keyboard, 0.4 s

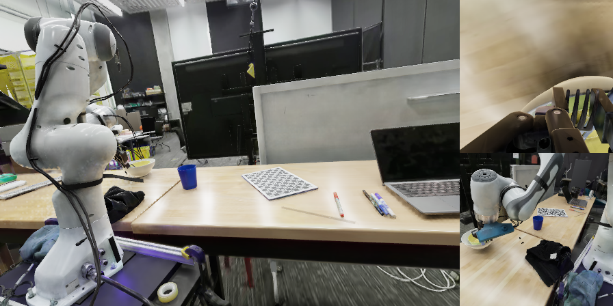R -571 273 1146, 23 93 30, -80 0 60, 22. Camera 367, -3 23 97, 99 12 0

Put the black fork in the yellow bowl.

> s1 z22
